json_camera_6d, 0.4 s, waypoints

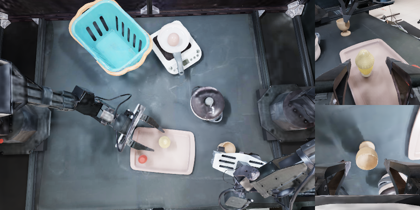R 233 152 650, 4 -4 100, -98 -22 3, 63. L -4 113 658, 86 49 12, -47 87 -16, 61. Camera 739, 1 -20 -98
{"right": {"position": [0.233, 0.152, 0.650], "rotation": [-0.216, 0.975, 0.053, -0.975, -0.218, 0.033], "gripper": 0.063}, "left": {"position": [-0.004, 0.113, 0.658], "rotation": [0.182, -0.083, -0.980, -0.471, 0.867, -0.161], "gripper": 0.061}}

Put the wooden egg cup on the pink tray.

{"right": {"position": [0.237, 0.150, 0.674], "rotation": [-0.210, 0.976, 0.055, -0.977, -0.212, 0.031], "gripper": 0.064}, "left": {"position": [-0.046, 0.077, 0.623], "rotation": [0.160, -0.088, -0.983, -0.466, 0.871, -0.153], "gripper": 0.065}}
